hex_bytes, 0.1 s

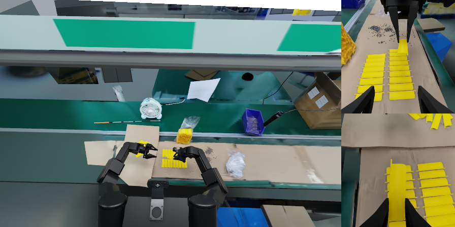R 46 1140 551, -70 72 7, 11 1 99, 20. L -102 1123 579, 93 35 -7, -9 2 -100, 55. Camera 1264, 1 75 67, 100 -1 0

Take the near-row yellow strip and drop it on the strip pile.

88B81487D8148147EAFFF7F78098837E67F9803709
